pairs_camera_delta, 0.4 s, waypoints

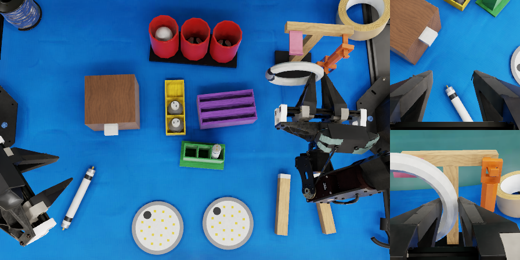R 228 -96 638, 5 -98 17, 100 6 2, 14. L -215 65 549, 55 -27 79, 58 81 -12, 36. Camera 757, 4 -17 -98

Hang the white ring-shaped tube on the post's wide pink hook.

R: position x=+8 y=-39 z=+7 rotation rx=-0.3 ry=-0.2 rz=+0.0 grip=-14 | L: position x=+0 y=+0 z=-1 rotation rx=+0.6 ry=+0.0 rz=-0.2 grip=+1
